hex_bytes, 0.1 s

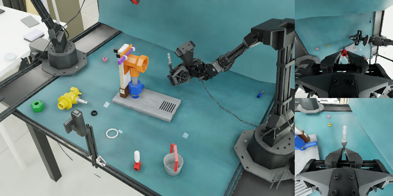R 106 729 943, -56 46 69, 74 -10 67, 6. L -48 458 1043, 40 91 -12, 66 -38 -65, 22. Camera 796, 0 69 73, 100 0 0

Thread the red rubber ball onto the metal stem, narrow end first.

82E83285C7E785A849FFF7EC83584B8267BA72FFFF
